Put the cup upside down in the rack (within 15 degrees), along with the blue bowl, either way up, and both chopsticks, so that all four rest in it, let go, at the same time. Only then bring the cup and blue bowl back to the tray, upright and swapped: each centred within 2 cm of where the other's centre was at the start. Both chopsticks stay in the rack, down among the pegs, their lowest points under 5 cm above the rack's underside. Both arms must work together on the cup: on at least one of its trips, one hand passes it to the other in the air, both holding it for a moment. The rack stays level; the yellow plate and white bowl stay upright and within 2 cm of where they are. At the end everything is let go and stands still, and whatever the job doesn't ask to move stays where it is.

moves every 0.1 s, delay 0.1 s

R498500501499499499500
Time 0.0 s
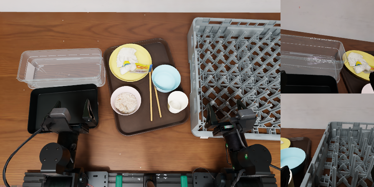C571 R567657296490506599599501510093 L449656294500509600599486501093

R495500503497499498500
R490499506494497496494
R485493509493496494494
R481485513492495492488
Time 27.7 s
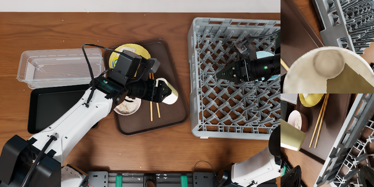C571 R566654316429569516569563535068 L519660304578561516562431463073

R455476491495509527505 L486470494489493476490
R455476490494509527507 L486470494489493476490
R456476489492510528505 L485471494489493476490
R456475488491509528506 L484472493488494477490
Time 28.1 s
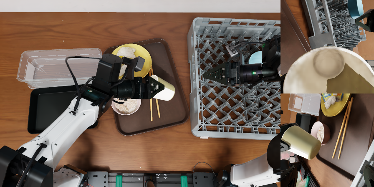C571 R554652314417552520555579526076 L514655305588543521547416474073

R456475486489509529500 L484473493487494477490
R457475484486508530507 L484474494487494477490
R459476481482507530505 L484476494486494478490
R470479480478504525500 L488482493488496485490
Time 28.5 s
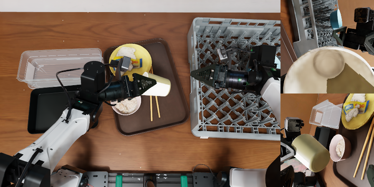C571 R541649314409530530538588528084 L509650306594522527527405484073

R474485478472503523505 L490484494488497487490
R477490484476503520505 L491482496492497488490
R477492484475502518500 L490482498494497488490
R483496486474501515500 L492486497494498491490
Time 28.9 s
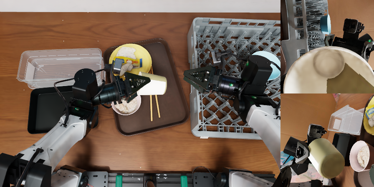C571 R533644311406512532520595523090 L506647305594512531514401494073

R486498490477502512500 L493488498495498492490
R488497494483503509500 L494489498496498493490
R489498496486503508500 L494489499497498494490
R490499498489504507500 L494491500496498495490
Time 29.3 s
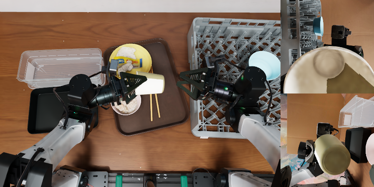C571 R529643308405506531509599510090 L504644305594505533506400499073

R492500500490503506500 L495492501498498496490
R493503501490503506500 L495492501499498496490
R493502502492504506500 L495492501499498496490
R494503502492503504500 L495494502499498497490
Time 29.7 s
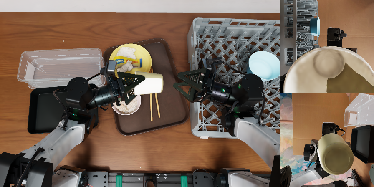C571 R526641306405501531503600506090 L503643304594502534502400501073

R496503503493503502500 L496496502
R498501503496503501500 L497496502
R498500502497502501500 L498496502
R498500501 L498496502
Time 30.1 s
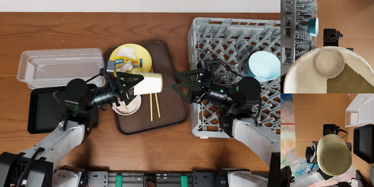C571 R526642307405501533501600501090 L502643304594501535500400504073

R498500501 L498496502
L498496502
L498496502
L499496501
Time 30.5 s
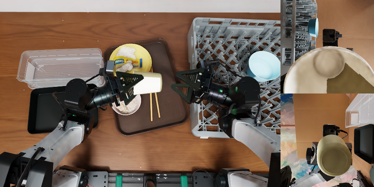C571 R525642307406501533501600499090 L502643305594501535500400504073

L500496501
L500496500
L500496500
L500496500
L500496501
L500497501
L500497501
L500497501
L500498501
hold
